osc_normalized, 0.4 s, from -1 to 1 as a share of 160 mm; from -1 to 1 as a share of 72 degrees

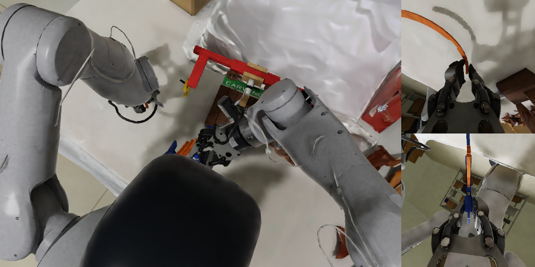R 264 79 228, -63 49 -61, -18 -85 -50, 16. L 350 291 53, 10 9 -99, 85 -53 4, 6. Camera 122 -30 1221, 19 12 -97, 54 -84 0

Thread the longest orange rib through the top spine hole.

[0.000, 0.000, 0.000, 0.000, 0.000, 0.000, 1.00, 0.111, 0.044, 0.207, 0.168, -0.149, -0.421, 1.00]
